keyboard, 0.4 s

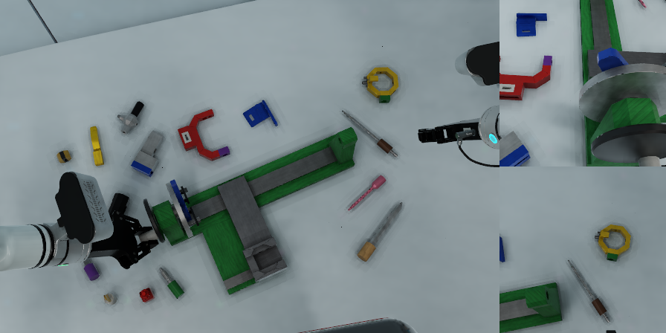R 295 880 304, -17 94 30, 97 10 23, 62. L -166 996 162, 55 82 17, 41 -8 -91, 17. Camera 1063, 0 96 27, 100 0 0

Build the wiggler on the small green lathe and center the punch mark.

L> a4 f4 w7 x17
